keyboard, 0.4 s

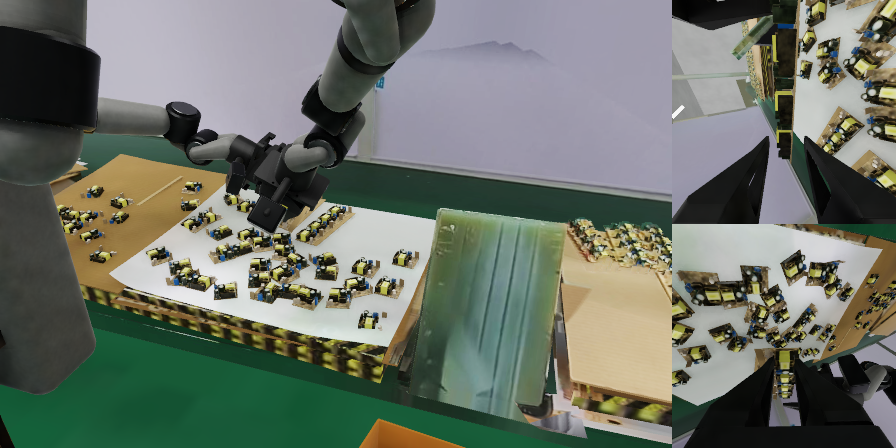R -93 392 751, -31 87 39, -88 -42 23, 23. L -72 395 875, 88 42 -23, -41 91 11, 41. Camera 522, 0 48 88, 100 0 0

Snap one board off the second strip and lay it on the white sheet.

R> x23 L> d1 s2 x41
